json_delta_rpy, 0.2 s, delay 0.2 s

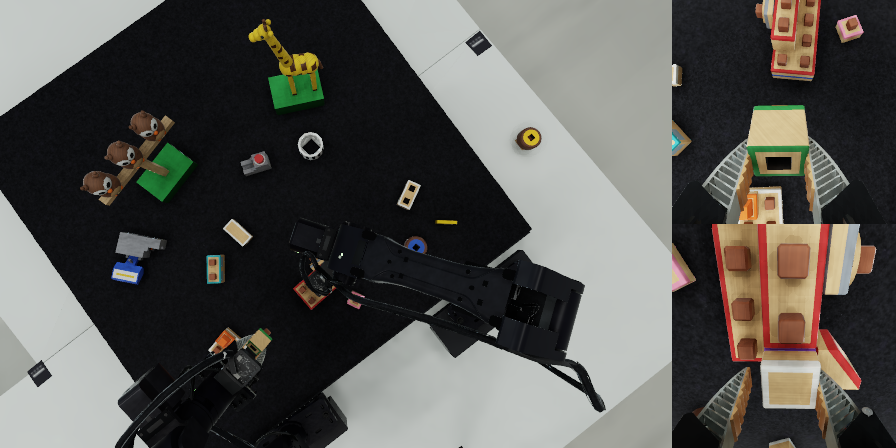R 262 -64 78, -4 0 -100, 99 12 -4, 41. L 221 187 169, 15 -55 -82, -97 -22 -3, 31. Camera 294 -49 833, 5 -3 -100, -57 -82 0

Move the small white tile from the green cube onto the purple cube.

{"right": {"position": {"x": 4.2, "y": 7.7, "z": 6.9}, "rotation": {"roll": 4.1, "pitch": -0.4, "yaw": -4.9}, "grip": 0.45}, "left": {"position": {"x": 12.1, "y": -14.0, "z": 14.0}, "rotation": {"roll": -4.1, "pitch": -3.8, "yaw": 0.0}, "grip": 0.11}}
